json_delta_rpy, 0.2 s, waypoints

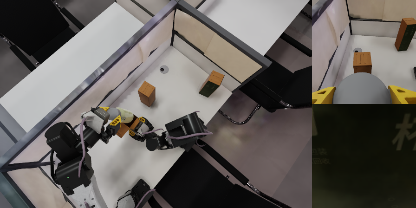R 245 -50 72, 96 11 -25, 11 -99 1, 66. L 272 -17 404, 12 -92 -38, -99 -13 1, 45. Camera 75 -30 1009, 17 -19 -97, -74 -67 0

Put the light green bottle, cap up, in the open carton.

{"right": {"position": {"x": -0.1, "y": 0.1, "z": 0.2}, "rotation": {"roll": -0.1, "pitch": 0.0, "yaw": 0.1}, "grip": 0.67}, "left": {"position": {"x": -8.9, "y": 5.9, "z": -6.3}, "rotation": {"roll": -0.6, "pitch": 0.3, "yaw": -0.9}, "grip": 0.37}}
